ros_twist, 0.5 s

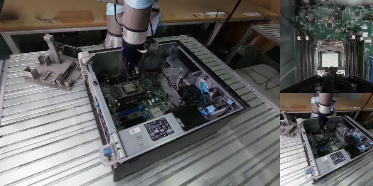R 337 -68 92, 0 0 -100, 100 -1 0, 0. Camera 718 -260 499, -55 37 -75, 42 90 14

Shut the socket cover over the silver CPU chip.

twist: {linear: {x: 0.000, y: -0.003, z: -0.052}, angular: {x: 0.00, y: 0.00, z: 0.00}}
gripper: {position: 0.000}
